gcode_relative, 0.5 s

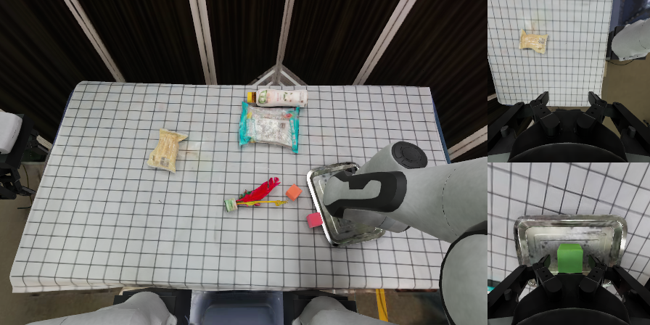R 345 -340 41, 0 0 -100, -97 -24 0, 82. L 318 430 303, -1 -1 -100, -100 0 1, 85. Camera 124 -23 846, 38 1 -92, 2 -100 0

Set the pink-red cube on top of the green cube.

T1 G91 G1 X-30.1 Y76.3 Z42.3 A11.5 B2.9 C1.1 S69.6
